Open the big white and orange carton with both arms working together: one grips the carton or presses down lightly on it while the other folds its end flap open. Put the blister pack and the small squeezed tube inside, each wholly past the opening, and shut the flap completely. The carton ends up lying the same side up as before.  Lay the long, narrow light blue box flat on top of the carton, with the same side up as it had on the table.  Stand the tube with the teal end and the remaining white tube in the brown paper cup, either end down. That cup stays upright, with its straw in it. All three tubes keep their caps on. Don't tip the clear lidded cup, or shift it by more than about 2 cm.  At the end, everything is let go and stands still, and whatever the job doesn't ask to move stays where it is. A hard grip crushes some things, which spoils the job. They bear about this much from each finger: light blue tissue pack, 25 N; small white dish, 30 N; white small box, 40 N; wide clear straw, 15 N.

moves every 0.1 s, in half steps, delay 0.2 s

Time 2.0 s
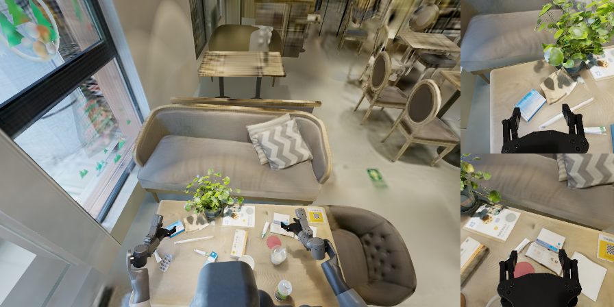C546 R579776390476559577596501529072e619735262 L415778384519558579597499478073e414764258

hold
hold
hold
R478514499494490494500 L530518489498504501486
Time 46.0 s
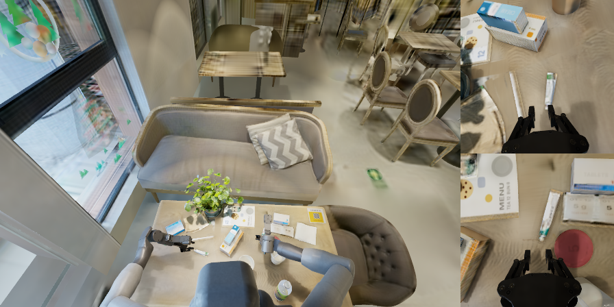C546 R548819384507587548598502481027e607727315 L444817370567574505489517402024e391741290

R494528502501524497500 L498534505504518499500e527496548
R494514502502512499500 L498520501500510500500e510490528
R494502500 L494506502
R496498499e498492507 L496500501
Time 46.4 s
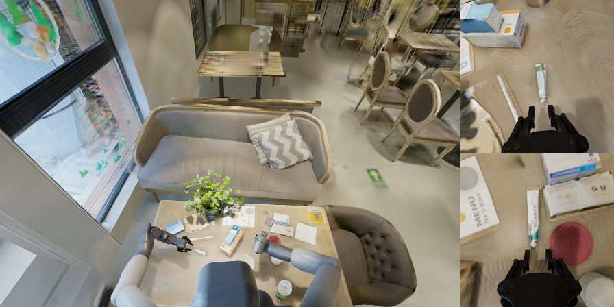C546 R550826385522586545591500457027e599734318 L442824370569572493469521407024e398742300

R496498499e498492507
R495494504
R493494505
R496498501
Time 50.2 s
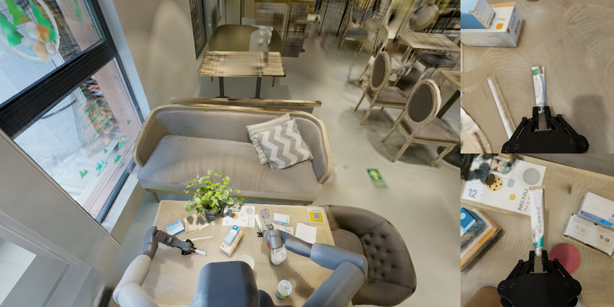C546 R546805386491587549598499520012e614713314 L447831368569572494471521407011e399742302

R481438475521416482500
R477440472523416481500
R475444466527418480500
R472444468530418483500
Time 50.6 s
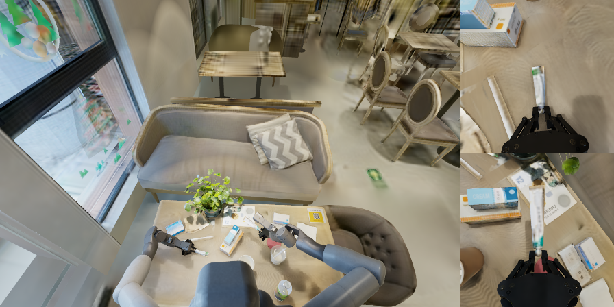C546 R541790380467582546557479579012e621702306 L447831368569572494471521407011e399742302

R468452463530418483500
R470456464534420482500
R467458461536422483500
R467462461538422482500
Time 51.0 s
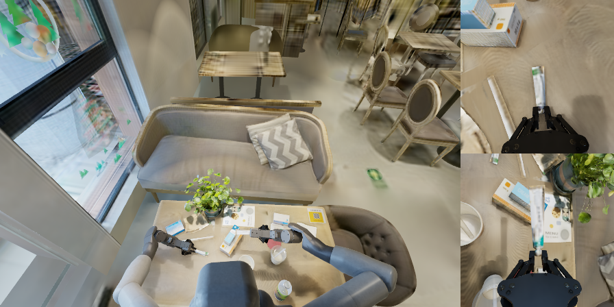C546 R534780373451578539498455589012e624696301 L447831368569572494471521407011e399742302

R465466461540422482500
R465470461543424483500
R466474459544422487500
R466476459543422489500
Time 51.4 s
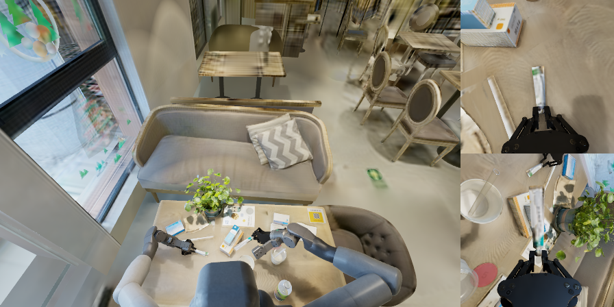C546 R527772365442576530445436554012e625693299 L447831368569572494471521407011e399742302

R468482465545424488500
R466484465547424488500
R469486466547426490500
R470488468549424493500
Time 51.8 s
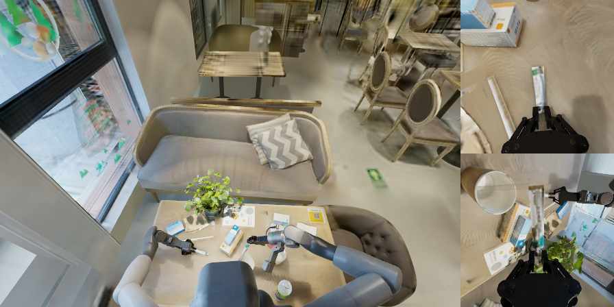C546 R521768357435573518425435492013e624692300 L447831368569572494471521407011e399742302

R472496470549424495500
R475500473549426495500
R481504477544434497500
R484504484540442499500
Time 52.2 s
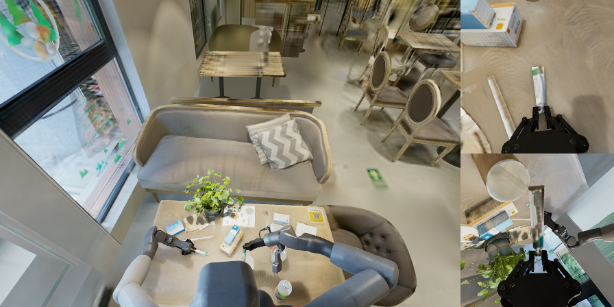C546 R515766351431572509440451437013e623691303 L447831368569572494471521407011e399742302

R490506491528460501500
R494502494515474501500
R497502499506488500500
hold
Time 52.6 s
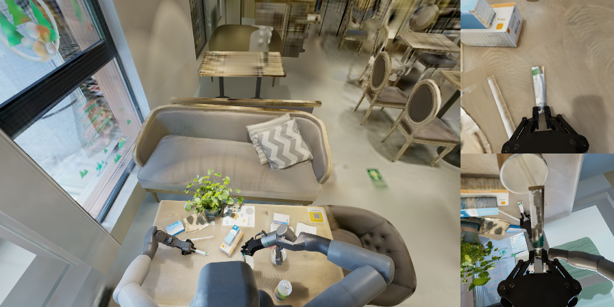C546 R512767347430571500475475406013e621690306 L447831368569572494471521407011e399742302

hold
hold
R511524500503504501500
R520548497503506503500
R520570491
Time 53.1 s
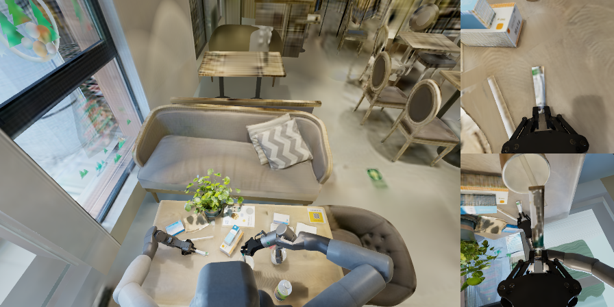C546 R512767347430571499478477405013e620690307 L447831368569572494471521407011e399742302

R514578491
R510582492
R510582492
R510572492
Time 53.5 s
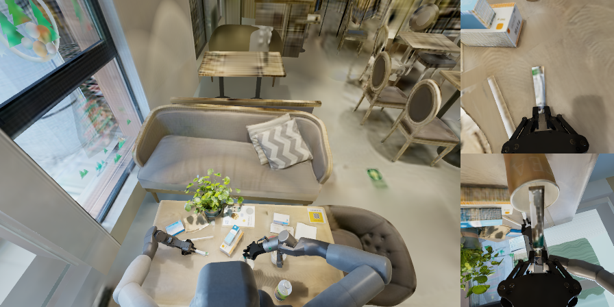C546 R515781347429570502476479405013e621694306 L447831368569572494471521407011e399742302

R510562492
R507548495
R505542496
R503524497500500500514
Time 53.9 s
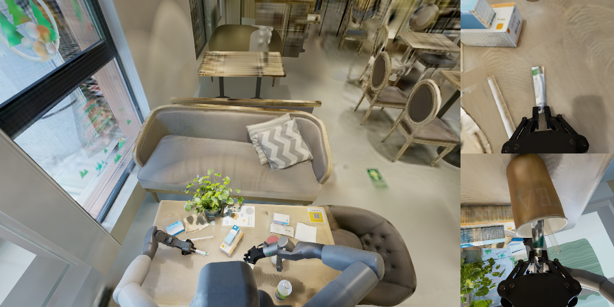C546 R517794346429570502476478405013e619698310 L447831368569572494471521407011e399742302

R503512497499500498511
R502504499500502500507
Re502508495
hold
